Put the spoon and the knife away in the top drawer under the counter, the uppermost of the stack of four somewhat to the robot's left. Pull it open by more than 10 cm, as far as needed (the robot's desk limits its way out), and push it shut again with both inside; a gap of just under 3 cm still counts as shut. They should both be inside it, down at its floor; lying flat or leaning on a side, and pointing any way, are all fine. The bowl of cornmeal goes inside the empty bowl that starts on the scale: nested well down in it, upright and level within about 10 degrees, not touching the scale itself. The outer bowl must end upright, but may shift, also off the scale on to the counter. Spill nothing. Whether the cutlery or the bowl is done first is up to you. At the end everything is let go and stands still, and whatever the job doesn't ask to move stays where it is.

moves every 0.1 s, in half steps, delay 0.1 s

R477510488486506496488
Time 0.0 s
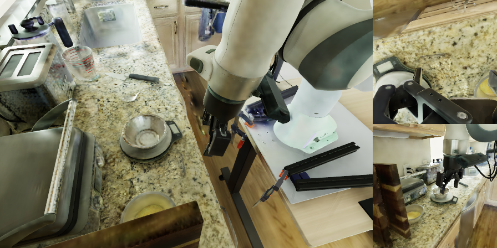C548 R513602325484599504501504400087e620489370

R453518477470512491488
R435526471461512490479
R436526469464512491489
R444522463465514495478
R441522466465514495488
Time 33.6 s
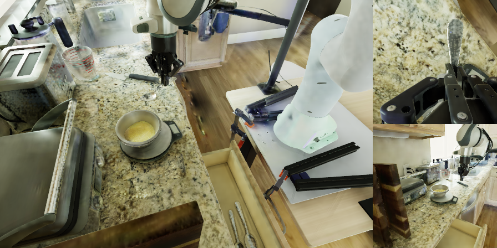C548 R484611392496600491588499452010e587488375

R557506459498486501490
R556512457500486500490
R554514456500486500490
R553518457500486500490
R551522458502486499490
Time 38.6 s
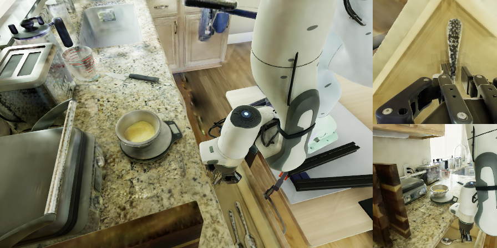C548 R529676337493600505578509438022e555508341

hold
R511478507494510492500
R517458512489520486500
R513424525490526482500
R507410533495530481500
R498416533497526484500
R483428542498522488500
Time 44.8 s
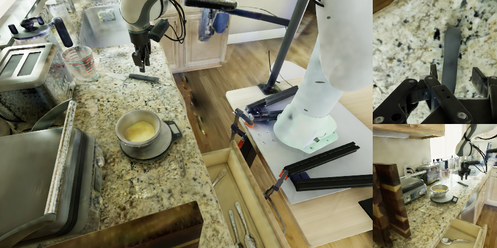C548 R457629440501600500478500402050e550507390

R499544498
R500538500
R500524500500502500460
R498512501500502500460
R498502501500500500460
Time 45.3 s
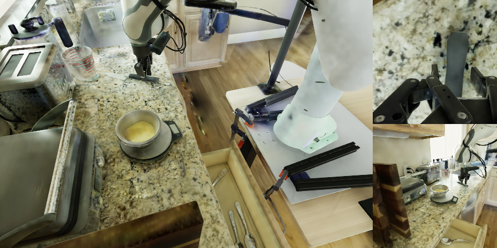C548 R457639440501600500477500403042e546511391

R498502501500500500462
R500504500500500500471
R500504500500500500473
R500504500500500500473
R500504500500500500473
R500482500
R500458500
R500438500
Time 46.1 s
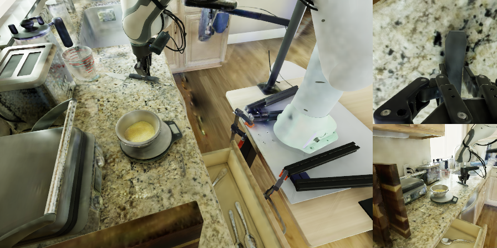C548 R456637440501600500477500403027e546511391

R503432500
R504464502
R503490500
hold
hold
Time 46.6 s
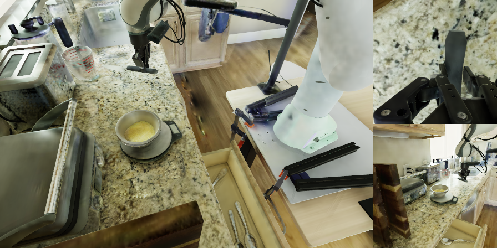C548 R457628440501600499477499403027e550507390

R500494503
R501494502
R501496502
R503496500
R503496500
R503496500
R501496502
R501496502
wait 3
R518490478501490502490
R536480455503480503490
R546474439501476504490
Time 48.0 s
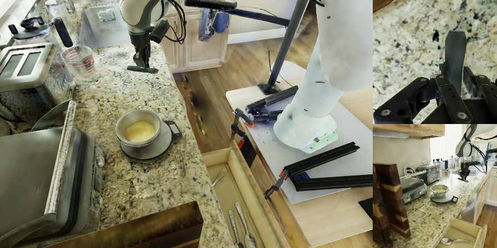C548 R458627438501600500482500402027e552506389

R545478445501476504490
R540484452499476506490
R539484450501478507490
R542480447501478507490
R542480447501476507490
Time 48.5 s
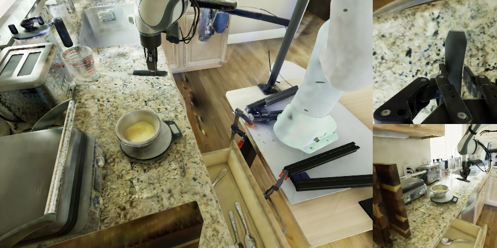C548 R469621424496600501504501400027e566495383

R544484446499476506490
R541486446499476506490
R541486446498476507490
R541486446498476507490
R544488446498476507490
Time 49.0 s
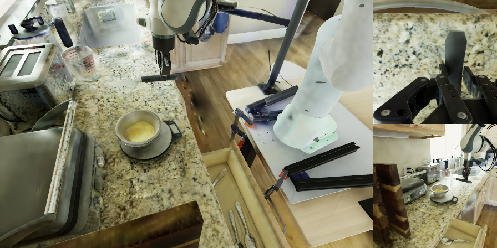C548 R481617410492600499526501403027e581489377

R541488443497476505490
R541490443497476505490
R540492444497476505490
R540494444497476505490
R541496443498476504490
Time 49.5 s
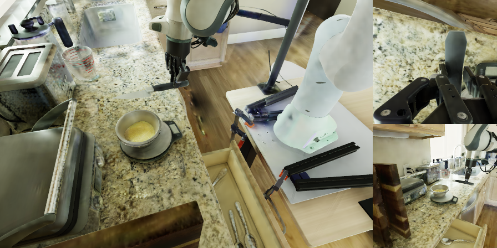C548 R492615395489599494547500412027e595487373

R540496444497476503490
R541498443497476503490
R540502444496476501490
R541504443498476501490
R540504442499474498490
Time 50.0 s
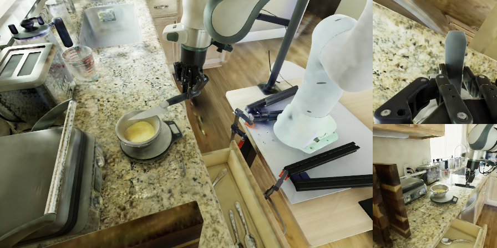C548 R503615381489599490566500425027e607487371

R540506442499474498490
R538508446499476498490
R538512446499476498490
R540514444499474498490
R539516443499474498490
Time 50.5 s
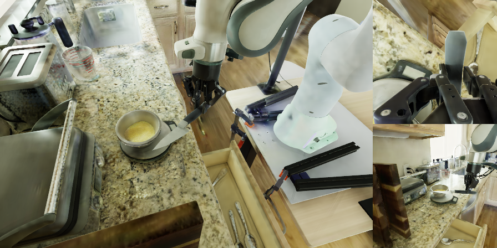C548 R513617366494599488582498443027e615488371

R537518444500476497490
R535520445502476496490
R534522447502476496490
R535524448502476496490
R535530448502478496490
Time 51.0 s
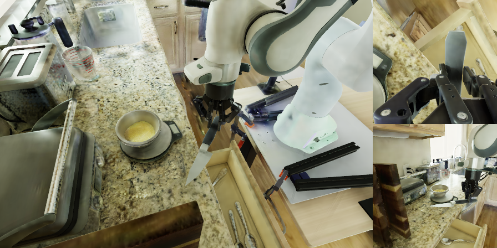C548 R524623352501599489593495463027e617488373

R532532448502478496490
R531536449502478496490
R528536449503478497490
R528540452503480497490
R528544452503482497490
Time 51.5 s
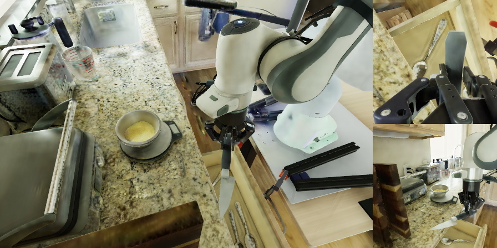C548 R533631339507599492598492483027e610487371

R523550455502484499490
R520552458500484500490
R515558462498488501490
R512560464500494503490
R506566469504500507490
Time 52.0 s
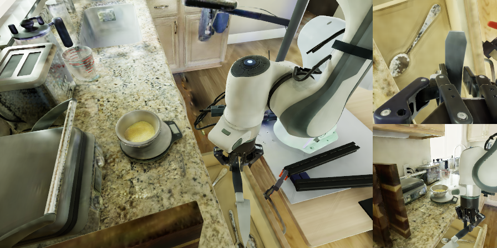C548 R539644329509600495600491496027e594487363

R501566473506506511490
R494562479509518514490
R490556482510526515490
R484542487507532518490
R484532490504534517490
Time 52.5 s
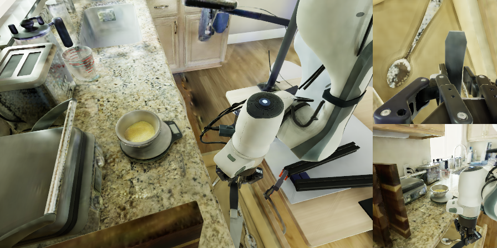C548 R539660324498600501598502482027e576494349

R482522494500534516490
R482518497496536514490
R480518498494536512490
R486522499494534512490
R487530497496534508490
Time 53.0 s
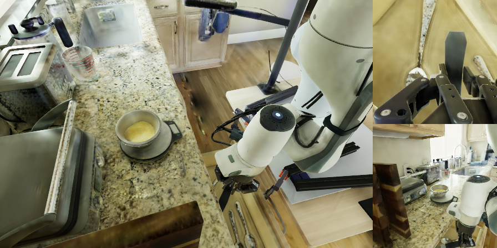C548 R535665323486599502586513451027e572500336

R489532499497530503490
R490526500499522498490
R490518500499512498490
R500516500500508497490
R502518499501506494490
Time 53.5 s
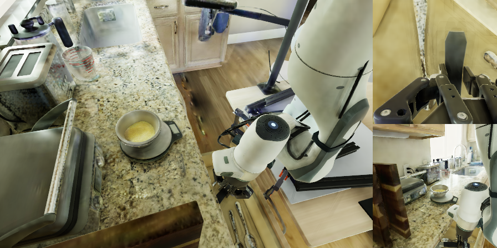C548 R533671323485599504574513434027e567506331

R496518501501506494490
R496516501501506494490
R498516501501506494490
R502510499
R499506498499500498514
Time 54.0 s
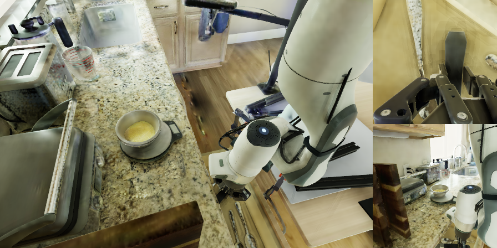C548 R533675323490599505571511430027e564508331

R500502500500500500512
R500502500500500500512
R500502500500500500505
hold
hold
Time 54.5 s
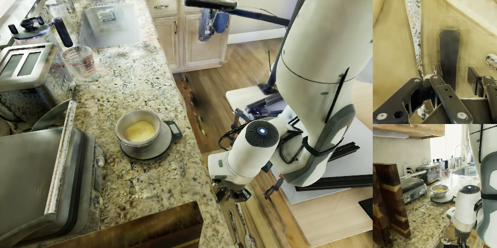C548 R533675323491599505571510430039e564508332

R509478492496504495500
R520456484494508492500
R533438473493510485492
R540442470496512483492
R539450468500514484481
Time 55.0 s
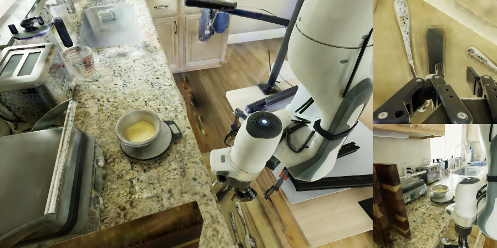C548 R538666319498600502567503426033e570500340

R537452470501514489487
R542452469502514493476
R541454471503516497485
R544460475505516503483
R548466474505516506491
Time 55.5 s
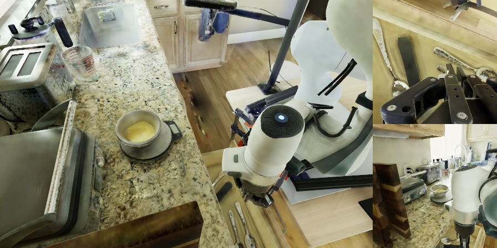C548 R548654311505600503556499417005e584491349

R555476476506516511500
R558482476506516513500
R562492478505516516500
R562498481505516516500
R535502489503510510500
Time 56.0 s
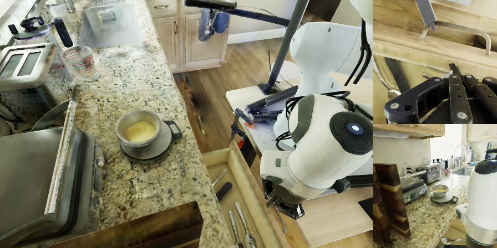C548 R562649305495600507543509410000e591489355

R527508489503510510500
R525516490503512510500
R537520485504512512500
R520512489502508506500
R504512492502506506500
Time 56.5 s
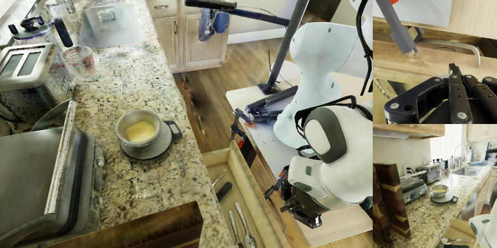C548 R571652302487599511533515407000e592490351

R502518496502508506500
R505524493504506505500
R504518492503506503500
R502514493501506504500
R503514495501504504500
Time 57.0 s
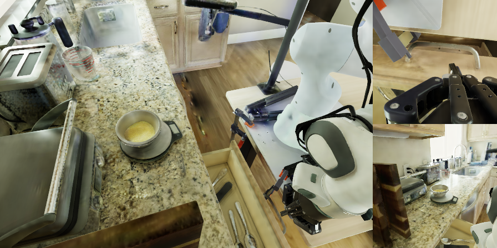C548 R572656300484598514526518405000e590492345

R503516495503504503500
R501514494503504503500
R500508497
hold
hold
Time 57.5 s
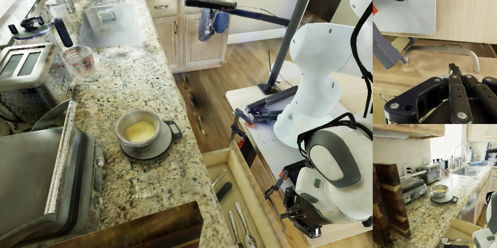C548 R572658300482597515523519405000e588494340

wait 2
R496522498498500501500
R490546498497500505500
R479552494496502508500
R470540488498500510500
R455512483496500514500
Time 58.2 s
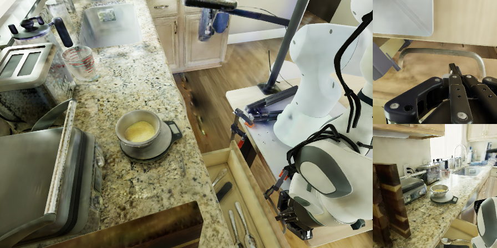C548 R569666299478597514522519404000e585499331

R447506486495500517500
R427500480495500519500
R417500477495500519500
R420498478495500519500
R427498480494500518500
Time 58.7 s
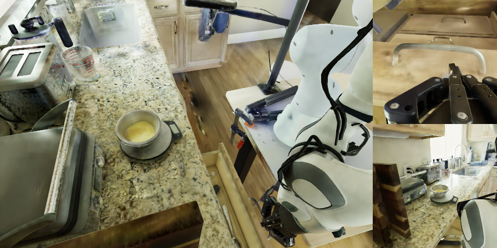C548 R554667295465593510519518404000e584502326

R430500480495500517500
R435500481495500517500
R453500487497502513500
R464500488498500510500
R470500491498500507500
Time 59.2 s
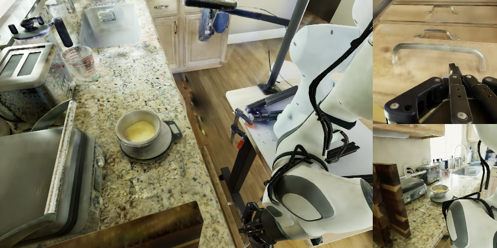C548 R539667291453588508517517403000e582505323

R467502491498500507500
R470500491
R477500493498500504500
R483500495
R483502495
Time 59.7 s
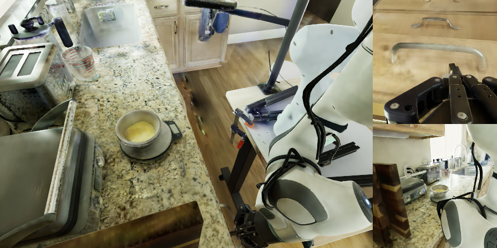C548 R534667290449586506517517403000e581506322

R481502495500502503500
R481500495
R483500495
R486500496
R489500496
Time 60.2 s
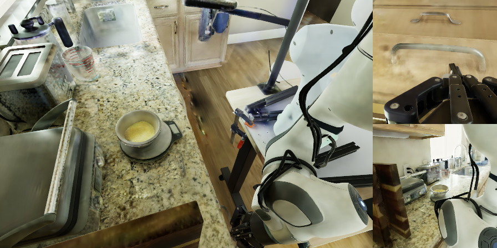C548 R531667289448585506516517403000e580507321

R493500498
hold
hold
hold
R512480498500500500518
R523458497500500500518
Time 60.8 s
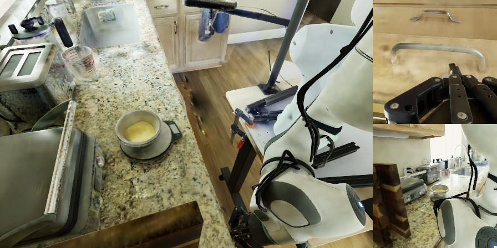C548 R530667288448585506516517403002e580506323

R535440502500500497536
R539442510501500494528
R537446517501498489540
R537444517500498484534
R536442519499498483540
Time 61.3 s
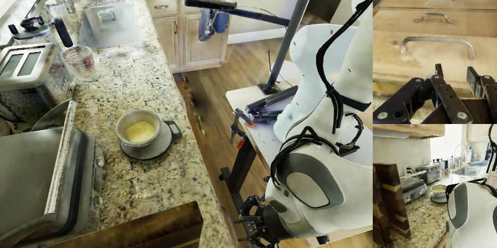C548 R537654289453588505518515403041e585497335

R536442519499498483540
R526468513500500490533
R511490507502500496524
R501506502503500500516
R502504499500500500508
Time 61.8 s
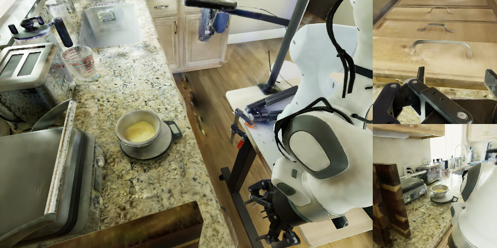C548 R543645292461592504520513403083e588491349

hold
hold
hold
hold
hold
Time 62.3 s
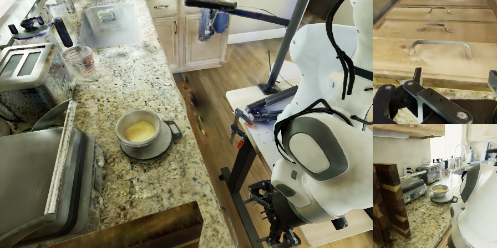C548 R543645292461592504520513403087e588491349

hold
hold
hold
hold
hold
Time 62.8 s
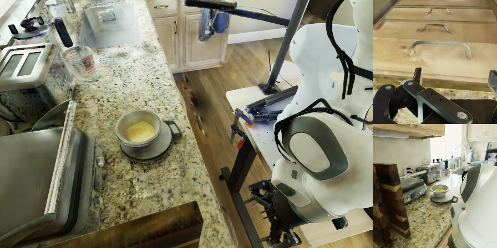C548 R543645292461592504520513403087e588491349

hold
hold
hold
hold
hold
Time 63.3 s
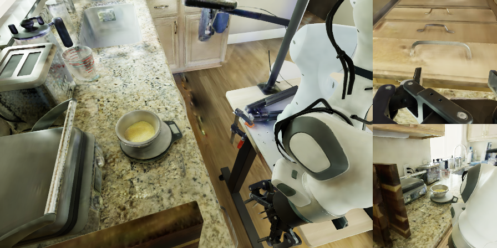C548 R543645292461592504520513403087e588491349

done
